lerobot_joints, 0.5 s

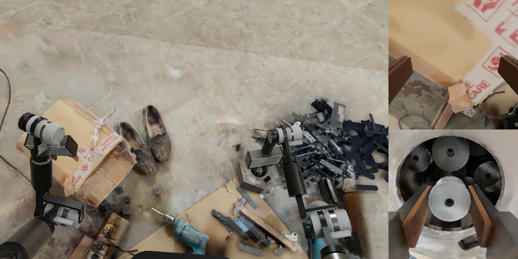R joints 149 -88 -111 -40 19 102 -2, 586 -297 85, -9 -2 -100, 24 -97 0, 30. L joints -127 -90 101 -111 -13 146 -21, 491 470 335, 2 -2 -100, 2 -100 2, 74. Camera 79 -25 1445, 45 2 -89, 7 -100 1
{"right_j1.pos": 148.8, "right_j2.pos": -88.1, "right_j3.pos": -111.2, "right_j4.pos": -39.7, "right_j5.pos": 18.9, "right_j6.pos": 101.7, "right_j7.pos": -1.7, "right_grip.pos": 41, "left_j1.pos": -127.3, "left_j2.pos": -90.0, "left_j3.pos": 101.2, "left_j4.pos": -111.2, "left_j5.pos": -13.5, "left_j6.pos": 145.7, "left_j7.pos": -21.3, "left_grip.pos": 100}

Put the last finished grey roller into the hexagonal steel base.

{"right_j1.pos": 147.8, "right_j2.pos": -88.1, "right_j3.pos": -111.4, "right_j4.pos": -38.4, "right_j5.pos": 18.8, "right_j6.pos": 99.8, "right_j7.pos": -1.9, "right_grip.pos": 27, "left_j1.pos": -127.3, "left_j2.pos": -90.0, "left_j3.pos": 101.2, "left_j4.pos": -111.2, "left_j5.pos": -13.5, "left_j6.pos": 145.7, "left_j7.pos": -21.3, "left_grip.pos": 100}
